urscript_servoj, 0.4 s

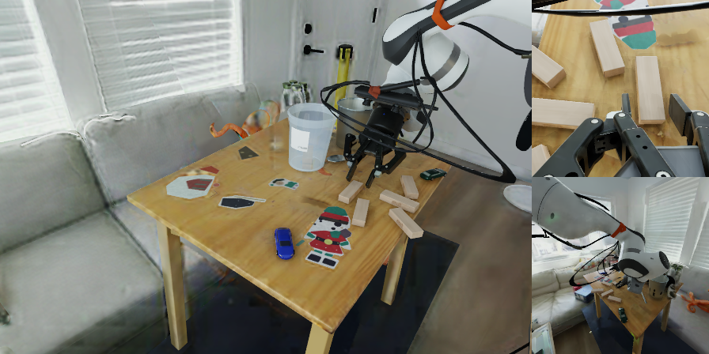R joints -16 8 -9 -120 46 101 48, 510 -42 27, 4 75 -66, 100 -4 1, 43. Camera 323 605 420, 48 -71 -52, -83 -56 0
servoj([-0.2739, 0.1360, -0.1570, -2.0937, 0.7955, 1.7626, 0.8378])
rq_move(131)

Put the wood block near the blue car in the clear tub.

servoj([-0.2687, 0.1546, -0.1518, -2.0906, 0.7997, 1.7757, 0.8311])
rq_move(133)
